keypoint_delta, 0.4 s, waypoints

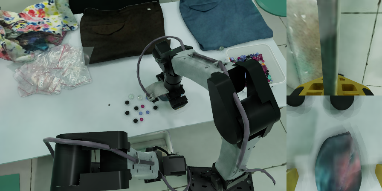R 72 697 313, 1 100 0, -40 0 92, 90. L -10 795 57, -4 99 11, 18 12 -98, 3. Camera 709, -5 91 40, 100 5 0

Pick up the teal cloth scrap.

R504504499475500555525500442 L500500500499499505501500496
